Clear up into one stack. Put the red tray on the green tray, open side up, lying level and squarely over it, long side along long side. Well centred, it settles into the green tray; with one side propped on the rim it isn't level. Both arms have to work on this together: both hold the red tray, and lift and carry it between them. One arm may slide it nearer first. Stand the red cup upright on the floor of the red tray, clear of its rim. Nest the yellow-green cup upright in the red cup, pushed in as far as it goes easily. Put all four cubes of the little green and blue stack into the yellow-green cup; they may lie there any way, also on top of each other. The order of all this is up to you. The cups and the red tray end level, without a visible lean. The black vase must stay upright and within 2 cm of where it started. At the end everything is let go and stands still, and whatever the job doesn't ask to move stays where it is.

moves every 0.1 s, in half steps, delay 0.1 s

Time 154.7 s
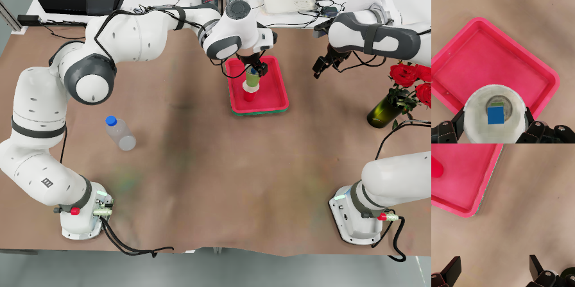C565 R605695416500600500587500550087e631590304 L541706431527594522570496429072e418625361

L498508517507498508490
L496508516507498508490
L496508516507498508490
L493510517505498507490
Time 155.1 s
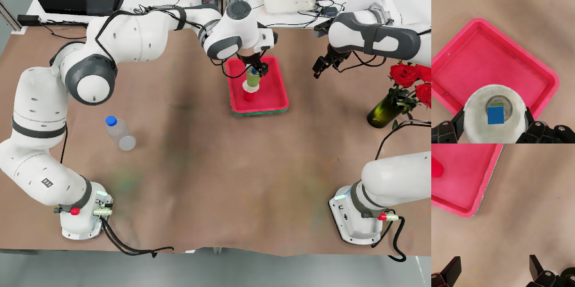C565 R605695416500600500587500550087e631590304 L542706431527594522570496428072e418625361

L493510517505498507490
L493510517505498507490
L494510515505498507490
L494510515505498507490
L495508513505498507490
L497506510505498507490
L497506510504498505490
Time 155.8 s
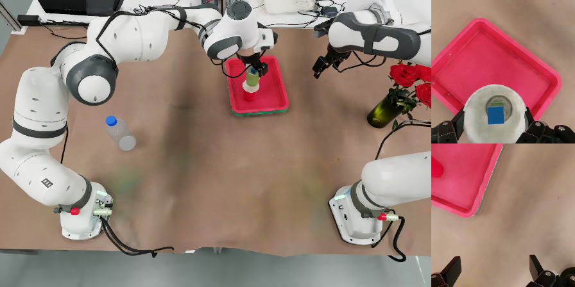C565 R605695416500600500587500550087e631590304 L541706432526594522570497429072e418625362

L497504510504498505490
L497506510504498505490
L497506510504498505490
L497506510504498505490
L497506510504498505490
L497506510504498505490
L498504508503498504490
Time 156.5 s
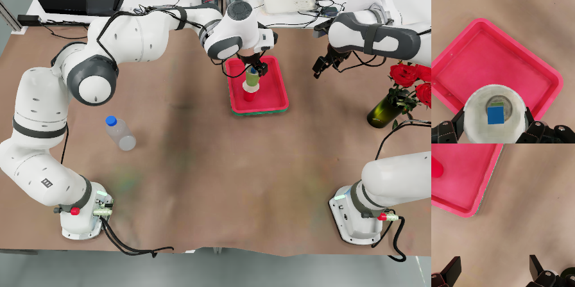C565 R605695416500600500587500550087e631590304 L541706432526594523570499428072e419626361

L500502504
hold
hold
hold
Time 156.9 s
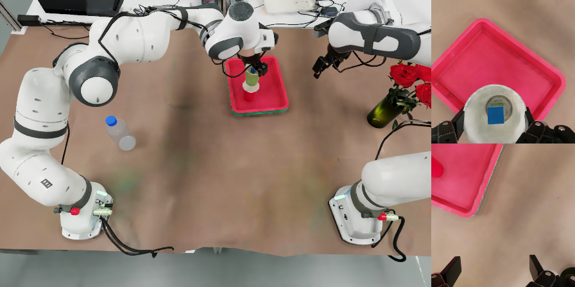C565 R605695416500600500587500550087e631590304 L541707433525594524570500428072e419626361

hold
hold
hold
L500514496
L500528491
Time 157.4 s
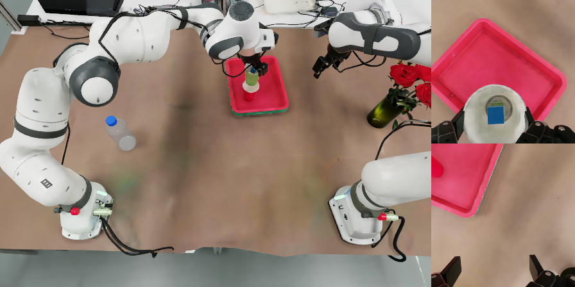C565 R605695416500600500587500550087e631590304 L541707433524594524570500429072e420627361

L500544491
L499550493
L500548496
L500540496
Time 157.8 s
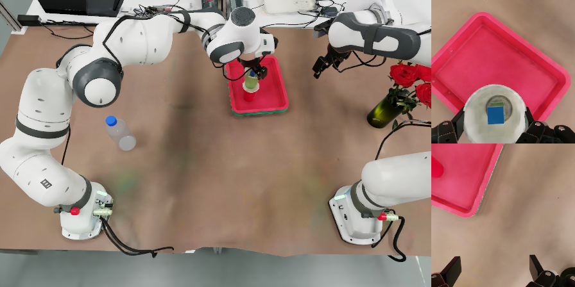C565 R605695416500600500587500550087e631590304 L541712432523594524571501429072e421628362

L500530496
L500522496
L500518496
L500518496
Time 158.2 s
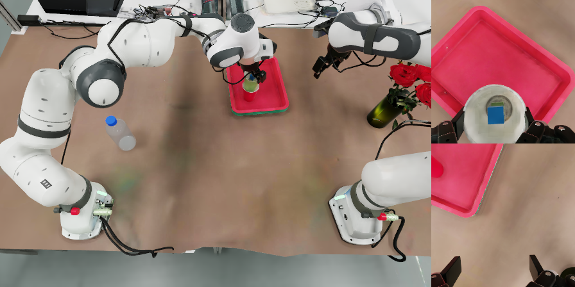C565 R605695416500600500587500550087e631590304 L541717432522595524571501429072e421630363

L500520496
L500520496
L500514496
L500508496
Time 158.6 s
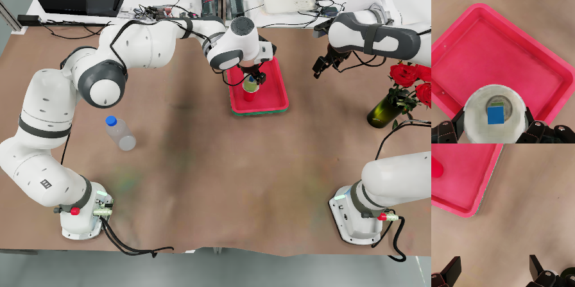C565 R605695416500600500587500550087e631590304 L541720432522595524571501429072e422631363

L499504497
hold
L497500496
L496500495
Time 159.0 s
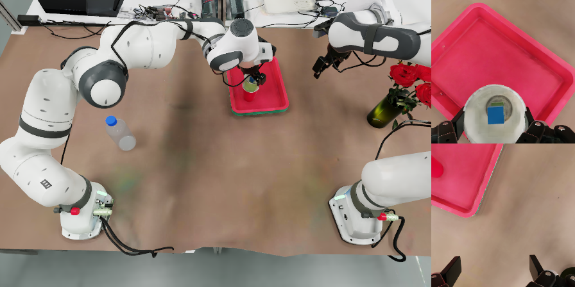C565 R605695416500600500587500550087e631590304 L541721432523594524571501429072e422631363

L496498495
L496498495
L496498495
L496498495
L495498497
L492496498
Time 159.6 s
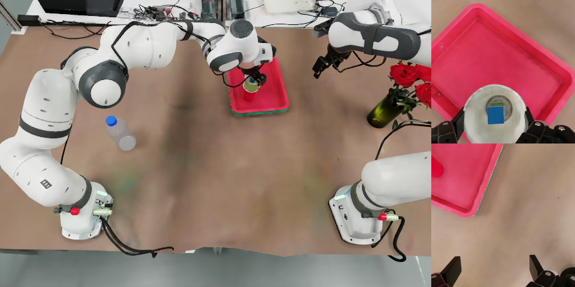C565 R605695416500600500587500550087e631590304 L542721432524594524570500429072e422631363

L491494500
L491492500
L491492500
L491492500
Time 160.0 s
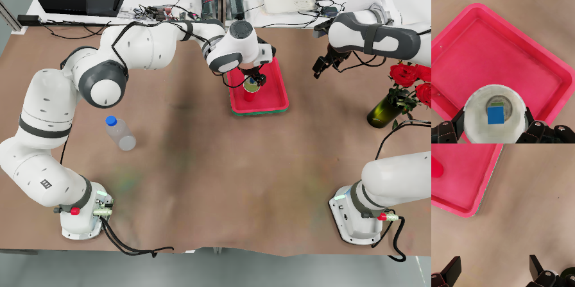C565 R605695416500600500587500550087e631590304 L542721432524594524570500429072e422631363

L494494499
L494496499
hold
hold
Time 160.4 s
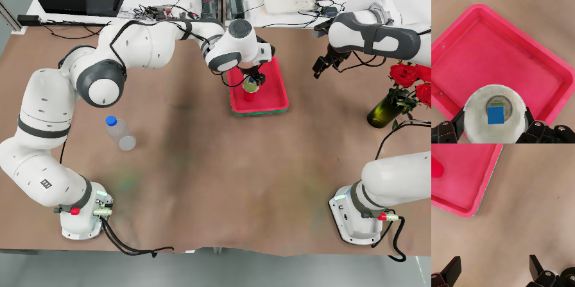C565 R605695416500600500587500550087e631590304 L541720432524594525570500429072e421630363

hold
hold
L503508499
L503516499
L503522499
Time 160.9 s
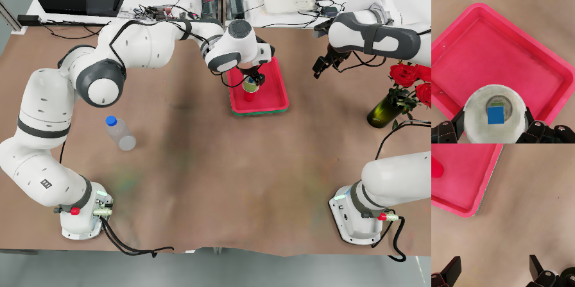C565 R605695416500600500587500550087e631590304 L541721432524594524570500429072e421630363

L502524501
L504524502
L505524503
L507526504
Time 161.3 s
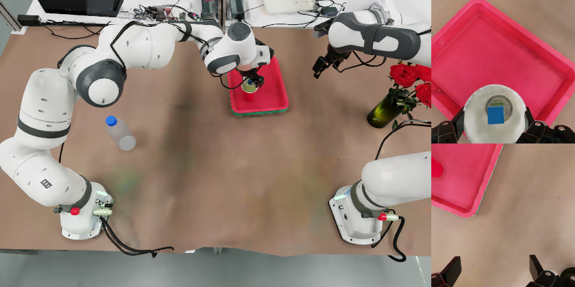C565 R605695416500600500587500550087e631590304 L540723431524594524570500429072e421630363

L509526505
L511522506
L512518504
L512516504
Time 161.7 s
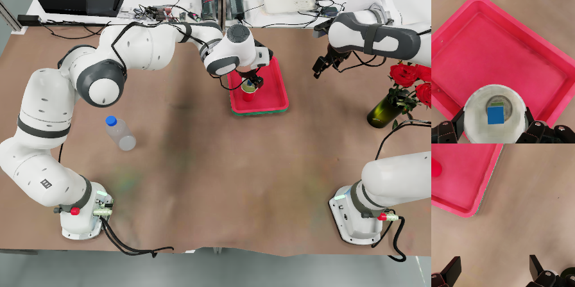C565 R605695416500600500587500550087e631590304 L539724431524594524570501429072e421630363

L512514504
L512514504
L512514504
L512514504
L512514504
L510512503
L511512501
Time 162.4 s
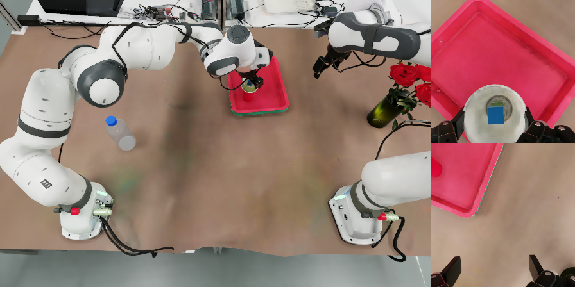C565 R605695416500600500587500550087e631590304 L540725431524594525570501429072e421630363

L509510500
L509510500
L509510500
L509510500500500500515
L509508500500500500515
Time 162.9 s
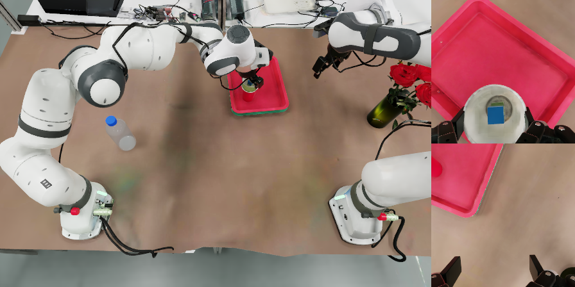C565 R605695416500600500587500550087e631590304 L540725432524594525570501429072e421631364

L508508498500500500515
L509506500500500500510
L508498502
L506492506
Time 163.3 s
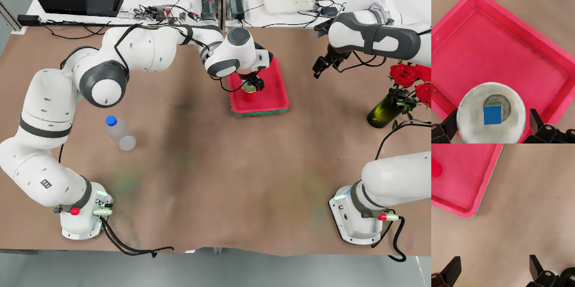C565 R605695416500600500587500550087e631590304 L540728431524594524570500429088e421632364

L506488506
L506488506
L506488506
L504490505
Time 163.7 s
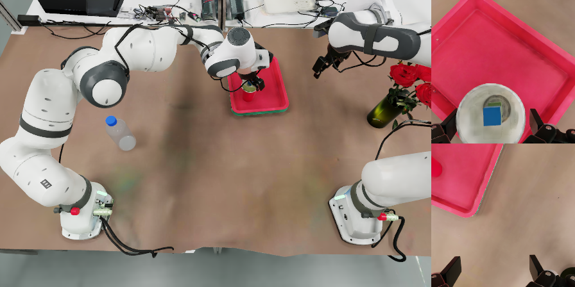C565 R605695416500600500587500550087e631590304 L540727431524594524570500429088e422632364

L503494504
hold
L499480502
L499460502
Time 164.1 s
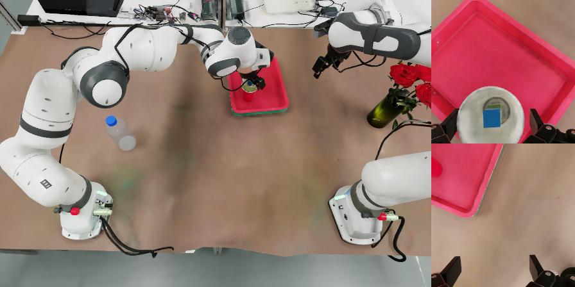C565 R605695416500600500587500550087e631590304 L541726431525594525570500429088e422632364

L497424501
L491396495
L458388494
L428392491497502505500
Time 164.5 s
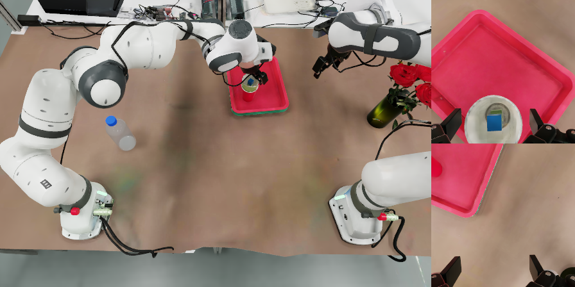C565 R605695416500600500587500550087e631590304 L543718434526593527571500430088e421630363

L398422491494502506500
L377452489494504508500
L379476481494506508500
L381486477494506506500
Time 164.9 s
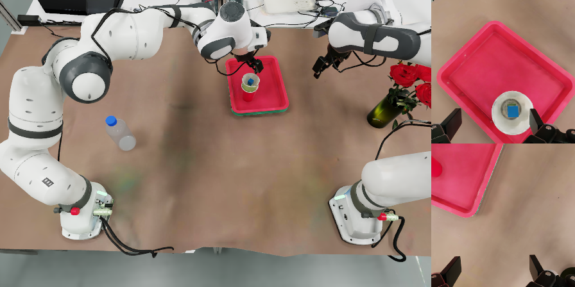C565 R605695416500600500587500550087e631590304 L534706437525593528573501431088e414621361

L384486475494508503500
L392486472494508503500
L399484473496506503500
L409484474498506504500
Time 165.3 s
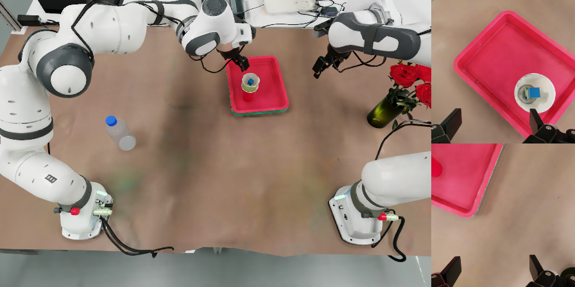C565 R605695416500600500587500550087e631590304 L522704438524593526573501431088e407614360

L422486472498506504500
L432488471496508503500
L443490472497508501500
L452492475497506501500
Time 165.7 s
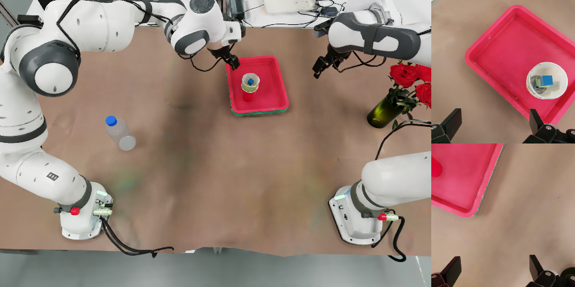C565 R605695416500600500587500550087e631590304 L512703438524594526573501431088e401609357

L457494475497506501500
L461494475497506501500
L463494476497506501500
L462492478497506501500
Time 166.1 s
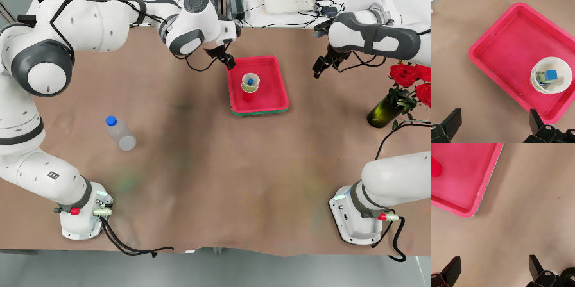C565 R605695416500600500587500550087e631590304 L508702438524593526573501431088e399607355

L464492479497506501500
L468492479497506501500
L474494477497506501500
L478496477497506501500
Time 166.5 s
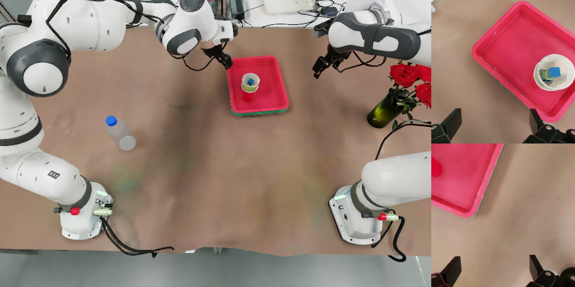C565 R605695416500600500587500550087e631590304 L506702438524594526573501431088e397606354

L481496476497506501500
L483496477497506501500
L483496477497506501500
L482496479497506501500
L482496479497506501500
L482496479497506501500
L482496479497506501500
L482496479497506501500
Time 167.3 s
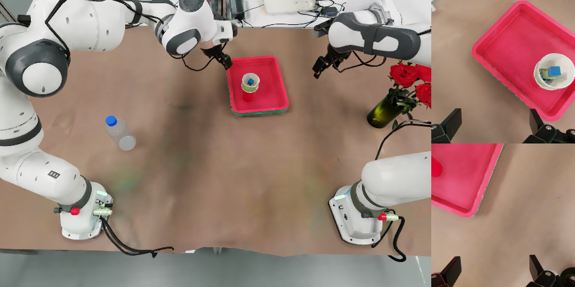C565 R605695416500600500587500550087e631590304 L506702438524594526572501431088e397605354

L483496482
L487496486
L493496492
L498498495
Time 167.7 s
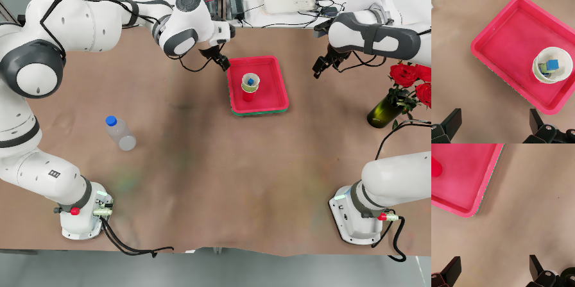C565 R605695416500600500587500550087e631590304 L504701436524594525571500430088e396604352

hold
hold
hold
hold
